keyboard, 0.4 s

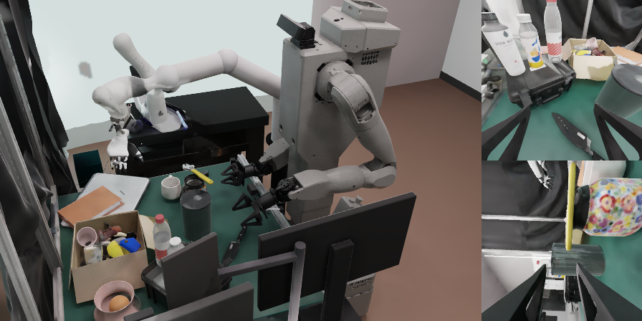R -77 1239 1673, -90 -3 -44, -4 100 2, 45. L -6 1161 1324, -88 35 -33, -35 -1 94, 89. Camera 1388, 0 56 83, 100 0 0

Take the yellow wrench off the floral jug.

R> a1 f3 w7 k1 e2 l1 L> x1
